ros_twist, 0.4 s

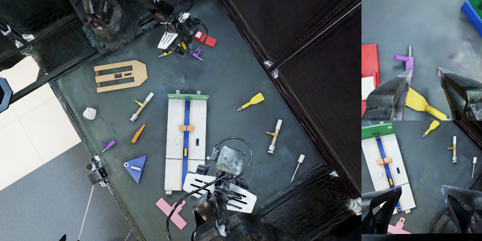R 44 -173 282, 40 16 -90, 64 -75 15, 65. L 188 216 63, 22 -60 -77, -90 -43 7, 34. Camera -4 -55 863, 5 8 -100, 85 -52 0

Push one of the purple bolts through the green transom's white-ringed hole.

right_twist: {linear: {x: 0.000, y: 0.000, z: 0.000}, angular: {x: 0.00, y: 0.00, z: 0.00}}
right_gripper: {position: 0.065}
left_twist: {linear: {x: 0.017, y: 0.016, z: -0.018}, angular: {x: -0.02, y: -0.13, z: 0.01}}
left_gripper: {position: 0.034}
